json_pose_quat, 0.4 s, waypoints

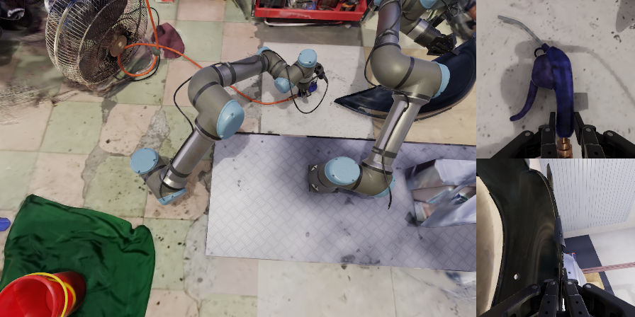R 561 -938 271, -57 -82 -5, -15 5 99, 5. L 467 -308 48, 10 -23 -97, -88 -47 2, 28. Camera -200 5 1067, 26 2 -96, 5 -100 0
{"right": {"position": [0.561, -0.938, 0.271], "rotation": [0.671, 0.673, -0.270, -0.158], "gripper": 0.005}, "left": {"position": [0.467, -0.308, 0.048], "rotation": [0.071, 0.850, -0.512, 0.102], "gripper": 0.028}}

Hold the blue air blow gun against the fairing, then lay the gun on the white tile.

{"right": {"position": [0.560, -0.938, 0.262], "rotation": [0.671, 0.673, -0.269, -0.159], "gripper": 0.000}, "left": {"position": [0.467, -0.308, 0.041], "rotation": [0.072, 0.850, -0.512, 0.103], "gripper": 0.000}}
